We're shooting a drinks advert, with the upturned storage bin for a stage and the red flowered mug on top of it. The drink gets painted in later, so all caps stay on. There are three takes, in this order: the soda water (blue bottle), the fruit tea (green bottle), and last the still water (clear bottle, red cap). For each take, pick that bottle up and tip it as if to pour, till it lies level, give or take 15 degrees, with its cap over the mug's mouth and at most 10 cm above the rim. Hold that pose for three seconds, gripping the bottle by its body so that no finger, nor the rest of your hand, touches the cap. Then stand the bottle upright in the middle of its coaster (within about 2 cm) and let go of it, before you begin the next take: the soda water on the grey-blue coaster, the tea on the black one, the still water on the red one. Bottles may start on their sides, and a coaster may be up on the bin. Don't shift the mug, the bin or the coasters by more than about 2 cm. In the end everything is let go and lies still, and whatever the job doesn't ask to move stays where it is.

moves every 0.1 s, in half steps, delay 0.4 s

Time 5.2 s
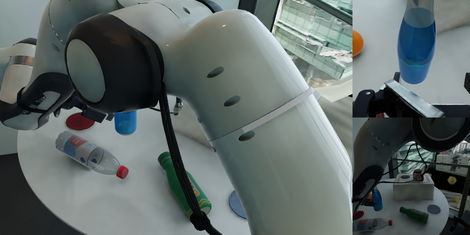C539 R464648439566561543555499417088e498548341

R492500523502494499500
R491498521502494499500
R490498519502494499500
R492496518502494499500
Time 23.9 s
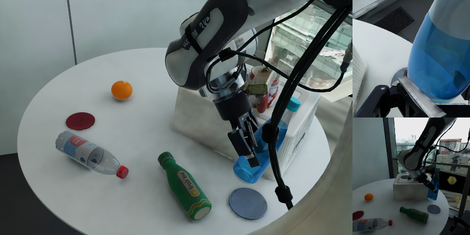C539 R560639386554574460458482411065e546509326

R517534517504502477490
R515524522504498483490
R513518523503496486490
R511512524502494489490
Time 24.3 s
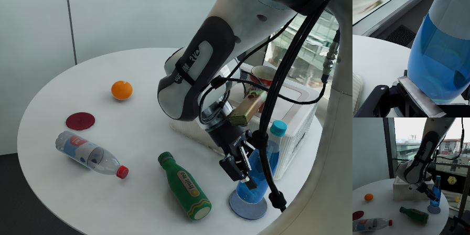C539 R562651382564565458449495414065e544515336

R510510522503494490490
R509512522503494490490
R510514522503494490490
R509514524503494492490
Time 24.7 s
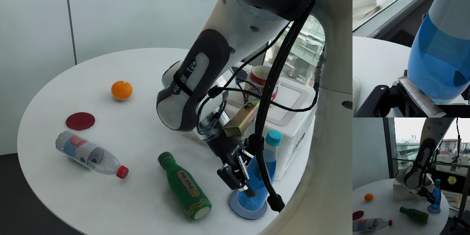C539 R563656381565562457447498415065e543519341

R509516524503494492490
R509510524503494492490
R509506522503494492490
R509502522503494492490
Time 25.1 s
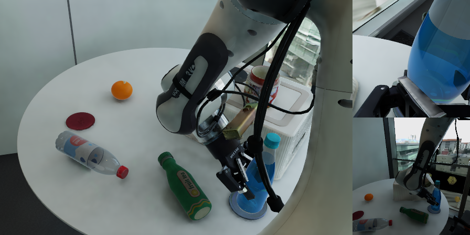C539 R563658381566562457447498415065e542521342

R509502522503494492490
R509502522503494492490
R509502522503494492490
R508502521503494492490
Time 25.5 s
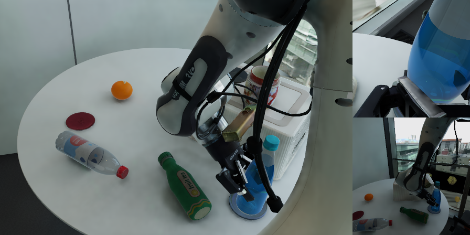C539 R563660381566562457447498416065e542522343

R508500514502496495490
R507500512
R505500509
R505500507
R504500505
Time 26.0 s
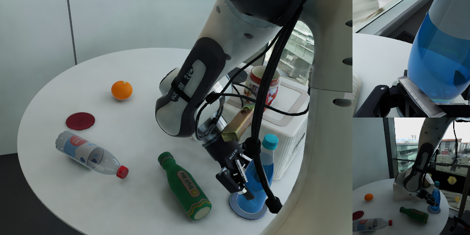C539 R563660383568561458448499415065e541522344

R503500503
hold
hold
hold
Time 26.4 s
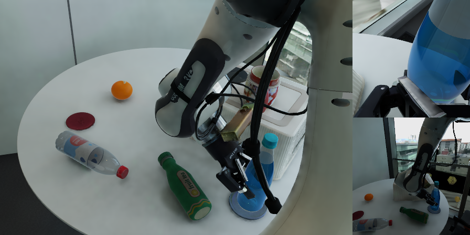C539 R564660384569560459449500414065e541523344

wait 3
R500500500500500500524
R500500500500500500524
R500500500500500500524
R497502497500500500516
R494500496500500500507
